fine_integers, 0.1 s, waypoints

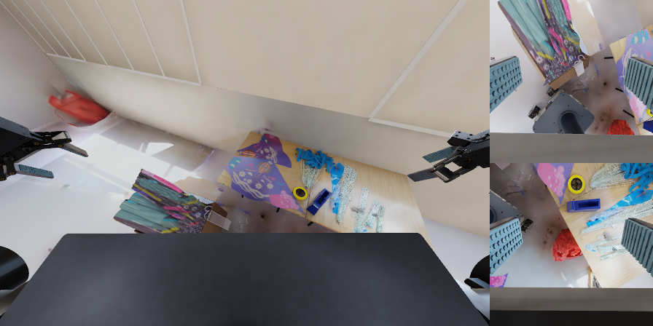R 347 -506 726, 27 3 -96, 59 -80 14, 84. L 358 502 736, 31 -2 -95, 64 -74 22, 84. Base. Camera 109 -2 1044, 64 0 -77, 0 -100 0
34745,-50621,72588,28921,9783,4162,8440,35789,50232,73573,27779,10704,4321,8440,0,0,0

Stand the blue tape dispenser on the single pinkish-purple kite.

34688,-50604,72576,28927,9800,4142,8440,35812,50250,73577,27778,10708,4333,8440,944,294,174
